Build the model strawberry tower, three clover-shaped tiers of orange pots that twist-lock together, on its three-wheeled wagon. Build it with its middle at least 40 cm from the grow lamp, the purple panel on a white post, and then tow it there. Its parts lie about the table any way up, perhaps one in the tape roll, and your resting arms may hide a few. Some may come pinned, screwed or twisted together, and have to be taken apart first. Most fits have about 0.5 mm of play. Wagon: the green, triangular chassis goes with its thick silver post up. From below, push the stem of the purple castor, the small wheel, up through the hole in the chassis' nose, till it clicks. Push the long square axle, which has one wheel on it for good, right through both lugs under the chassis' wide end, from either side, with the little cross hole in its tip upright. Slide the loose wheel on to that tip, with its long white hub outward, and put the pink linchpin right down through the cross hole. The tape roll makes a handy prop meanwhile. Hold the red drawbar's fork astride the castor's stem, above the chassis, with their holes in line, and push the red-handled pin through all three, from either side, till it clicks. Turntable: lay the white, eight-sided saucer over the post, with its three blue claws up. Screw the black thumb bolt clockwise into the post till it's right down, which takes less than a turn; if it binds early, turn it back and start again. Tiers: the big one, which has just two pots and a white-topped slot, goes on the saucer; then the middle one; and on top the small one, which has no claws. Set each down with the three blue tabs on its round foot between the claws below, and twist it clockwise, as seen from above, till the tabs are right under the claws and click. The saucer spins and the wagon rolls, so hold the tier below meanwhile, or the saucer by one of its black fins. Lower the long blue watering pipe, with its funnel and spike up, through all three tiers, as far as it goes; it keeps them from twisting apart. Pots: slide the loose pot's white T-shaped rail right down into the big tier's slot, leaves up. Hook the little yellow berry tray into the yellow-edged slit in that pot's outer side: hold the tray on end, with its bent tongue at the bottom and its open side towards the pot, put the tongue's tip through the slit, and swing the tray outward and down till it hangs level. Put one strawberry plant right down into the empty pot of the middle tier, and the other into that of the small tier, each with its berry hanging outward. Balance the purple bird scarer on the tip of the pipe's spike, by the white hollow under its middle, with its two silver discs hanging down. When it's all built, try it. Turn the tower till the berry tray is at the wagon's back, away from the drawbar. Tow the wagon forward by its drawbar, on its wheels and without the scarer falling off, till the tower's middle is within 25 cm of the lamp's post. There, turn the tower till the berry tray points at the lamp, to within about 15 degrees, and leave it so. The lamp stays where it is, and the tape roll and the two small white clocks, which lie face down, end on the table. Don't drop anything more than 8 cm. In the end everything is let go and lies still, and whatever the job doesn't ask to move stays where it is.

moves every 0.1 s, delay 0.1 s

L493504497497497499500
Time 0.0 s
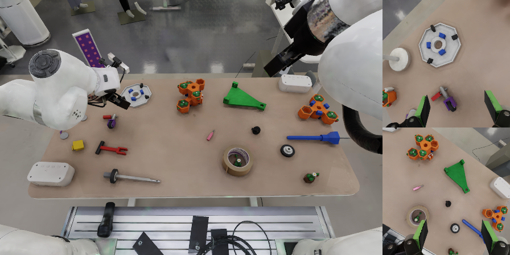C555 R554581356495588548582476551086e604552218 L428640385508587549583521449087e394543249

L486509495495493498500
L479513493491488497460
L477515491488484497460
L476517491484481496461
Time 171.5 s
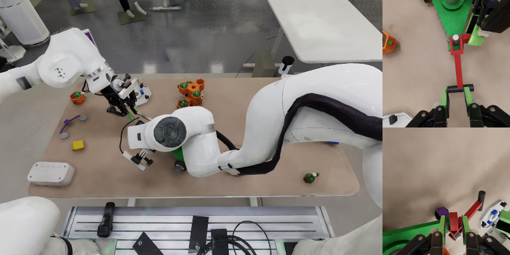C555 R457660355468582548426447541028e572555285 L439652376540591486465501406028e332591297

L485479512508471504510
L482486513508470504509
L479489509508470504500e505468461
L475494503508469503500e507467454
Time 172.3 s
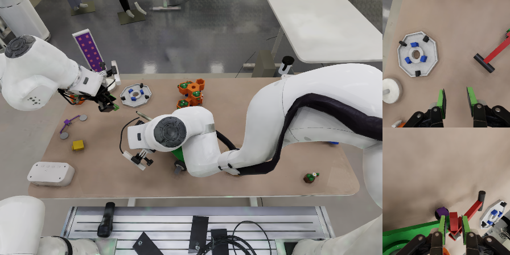C555 R457660355468582548426447541028e572555285 L421643382521591535551520416038e337568268

L483500515506468502500
L494500525504469500500
L501499529503469499500e557463517
L506500531501470498500e562466523
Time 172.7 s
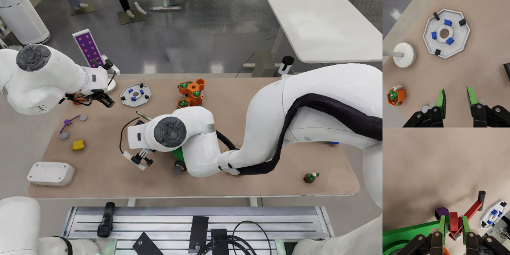C555 R457660355468582548426447541028e572555285 L416643390502589546583524450038e353556266

L509501531500469497500
L508504531498470495500
L503506532497471493500
L498514529495472492500
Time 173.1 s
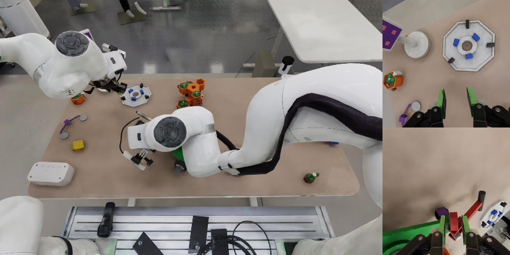C555 R457660355468582548426447541028e572555285 L419645402488590542598517491038e379547275

L498516519494479493500
L498513515497484495500
L496517514497481493500e585513509
L488530515495477491500e568521523
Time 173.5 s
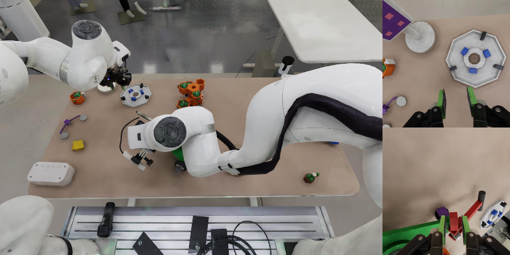C555 R457660355468582548426447541028e572555285 L419650409485593534598509518038e407547281

L492533514494479490500e549522528
L498529511495484492500
L500518506497491495500
L496518504498496497500
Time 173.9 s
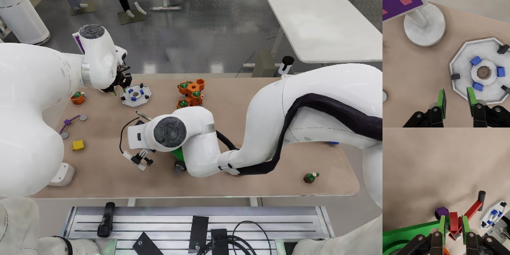C555 R457660355468582548426447541028e572555285 L416661414488596524591501541038e423554288

L499513502
L501505502
hold
hold
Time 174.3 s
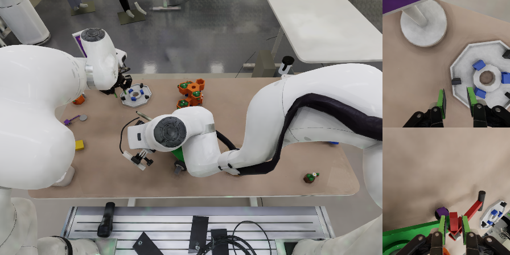C555 R457660355468582548426447541028e572555285 L416664415489596524591500542038e425556290

L499501498
L500501498
hold
hold
